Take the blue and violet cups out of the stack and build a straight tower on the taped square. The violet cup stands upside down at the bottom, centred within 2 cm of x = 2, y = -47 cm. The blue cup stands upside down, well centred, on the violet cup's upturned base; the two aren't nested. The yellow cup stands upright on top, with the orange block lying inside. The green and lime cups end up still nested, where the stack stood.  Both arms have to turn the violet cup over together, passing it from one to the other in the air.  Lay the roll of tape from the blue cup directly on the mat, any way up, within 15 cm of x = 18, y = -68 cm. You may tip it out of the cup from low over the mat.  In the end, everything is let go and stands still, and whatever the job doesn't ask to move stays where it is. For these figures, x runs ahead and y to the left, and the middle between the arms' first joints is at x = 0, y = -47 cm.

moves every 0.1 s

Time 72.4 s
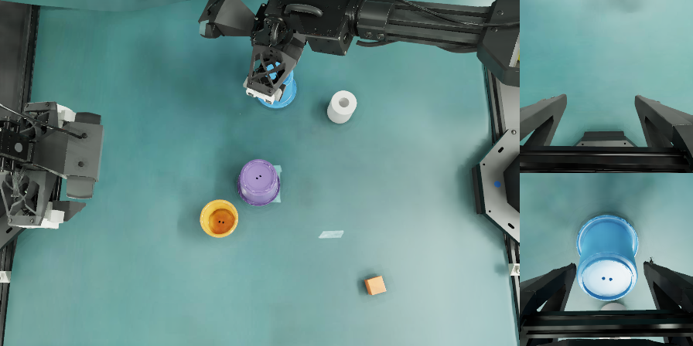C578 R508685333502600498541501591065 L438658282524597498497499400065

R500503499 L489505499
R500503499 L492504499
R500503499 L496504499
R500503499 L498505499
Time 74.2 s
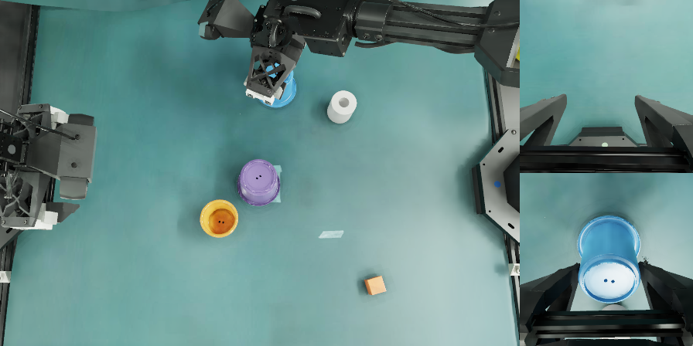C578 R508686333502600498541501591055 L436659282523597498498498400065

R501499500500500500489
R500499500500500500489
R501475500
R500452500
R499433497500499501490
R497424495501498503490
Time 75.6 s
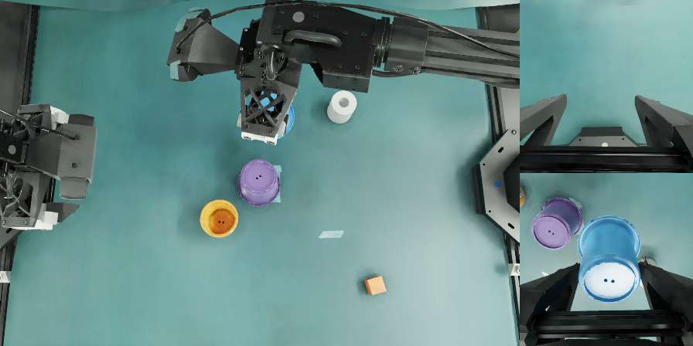C578 R504657308503600499521501598055 L436659282523597498498498400065

R496493461500490501490
R498494468500492501490
R498497469500492501490
R499501470500493501490
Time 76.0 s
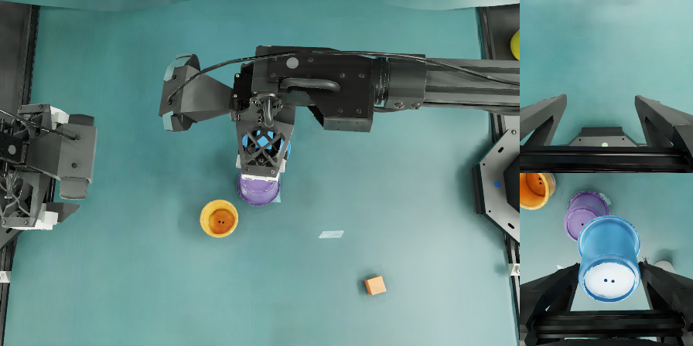C578 R503656296503600499511501599055 L436659282523597498498498400065

R499504470500493500490
R500503476500494500490
R502509487500497500490
R503515496
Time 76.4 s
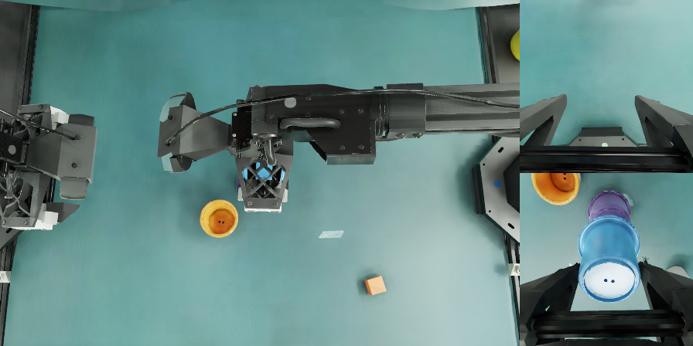C578 R503658288502600499504501600055 L436659282523597498498498400065

R504517501
R503515501
R503513500500500499490
R502512501
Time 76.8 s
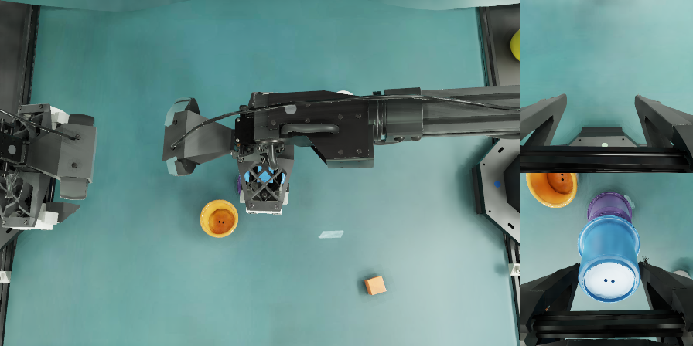C578 R503662288502600499504501600055 L436659282523597498498498400065

R503513500
R503510500
R503507500
R500503502
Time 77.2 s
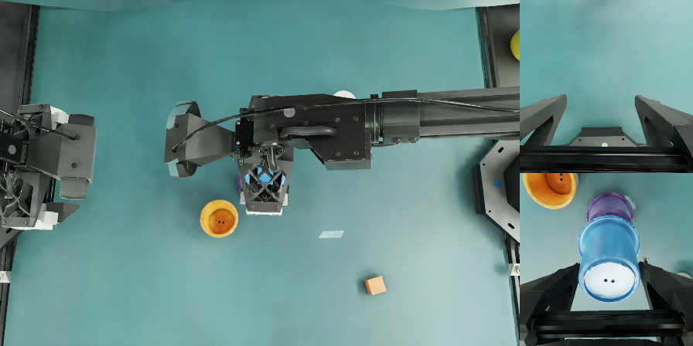C578 R503664288502600499504501600055 L436659282523597498498498400065

R498500503500500501490
R498499503
R498498503
R499498503
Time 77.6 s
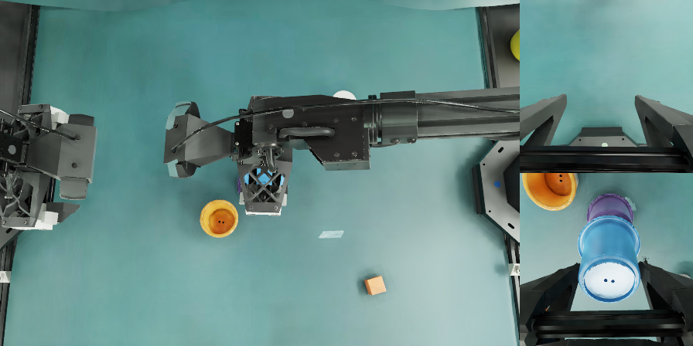C578 R503665288502600499504501600055 L436659282523597498498498400065

R500498503
R499498503
R500498503
R499498503
R499498503
R500498503
R500498503
R500498503
R500498503
R499498502
R500498502
R500498502
R500498502
R500498502
R500498502
R500498502
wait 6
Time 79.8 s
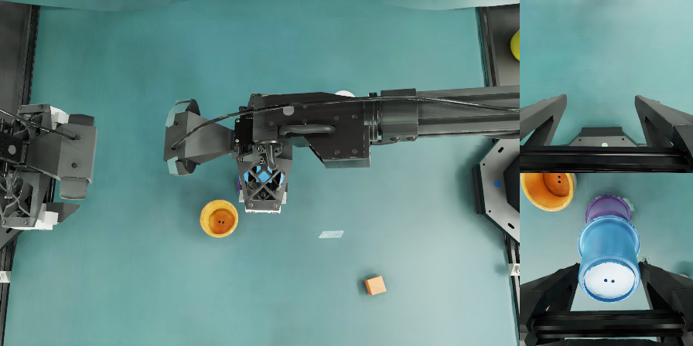C578 R503664288501600499505501600055 L436659282523597498498498400065

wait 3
R498502499
R496504499
R495506499
R495508500
R494510500
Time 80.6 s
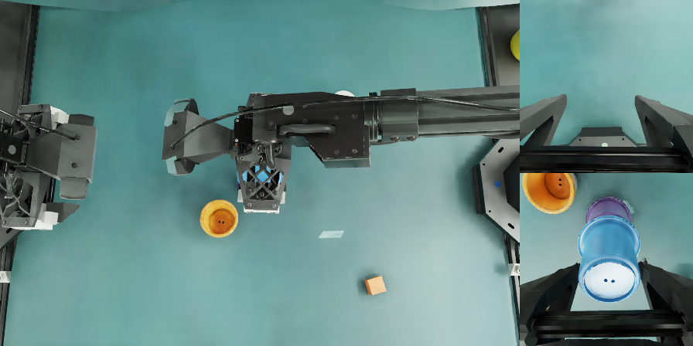C578 R502664288500600499505501600055 L436659282523597498498498400065

R495512499
R496510499
R497508499
R499507500
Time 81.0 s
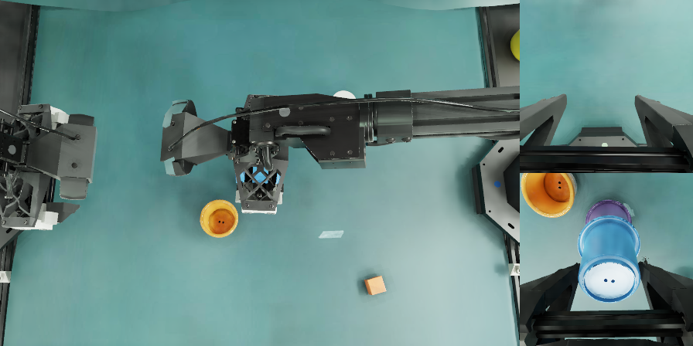C578 R501666288500600499505501600055 L436659282523597498498498400065

R500507500
R500507500
R500507500
R501507500
R501507500
R501507500
R501507500
R501507500
R502507500
R501507500
R501507500
R501507500
R501507500
R501507500
R502507500
R501506500
R501506500
R502507500
R501506500
R501507500
R501506500
R501506500
R501507500
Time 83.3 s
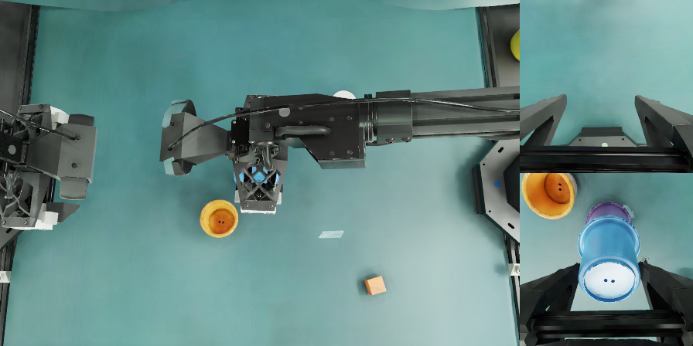C578 R501666288500600499505501600055 L436659282523597498498498400065

R501506500
R501504500
R501503500
R501503500
R501507500500500498490
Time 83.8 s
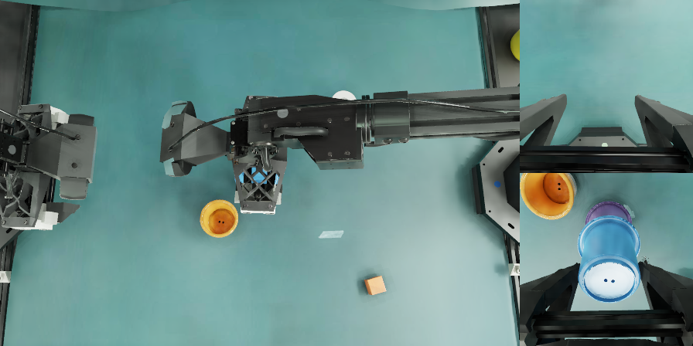C578 R501667288500600499505501600055 L436659282523597498498498400065

R500510500
R500510500
R500509500500500498490
R501509500
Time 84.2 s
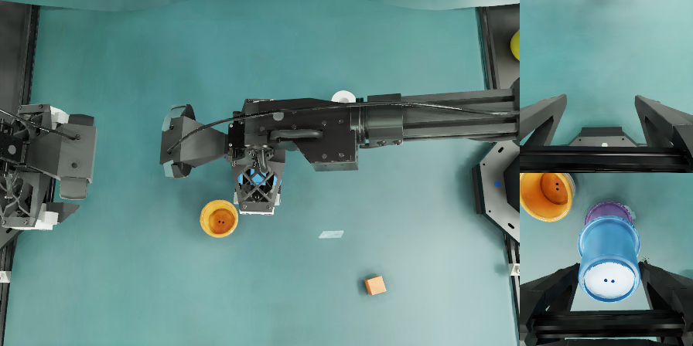C578 R501669288502600499505501600055 L436659282523597498498498400065

R501508500
R501508500
R501504500
R502502500
R502502500
R502503500
R502502500
R502503500
R501503499
R502503500
R501502500
R501502500
R501502500
R501502500
R501503500
R501503500
R500503500
R500502500
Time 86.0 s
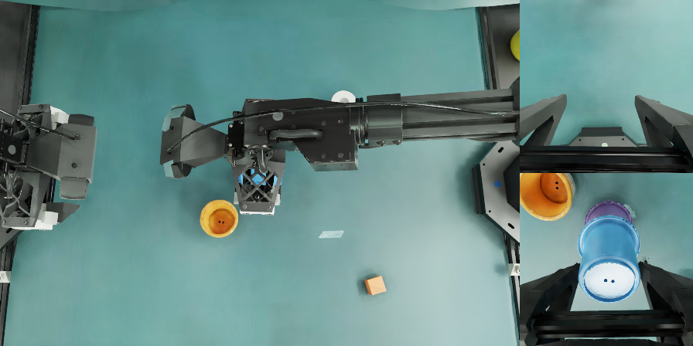C578 R501669288502600499505501600055 L436659282523597498498498400065

R501503500500500500514
R501502500500500500512
R501502500500500500509
hold
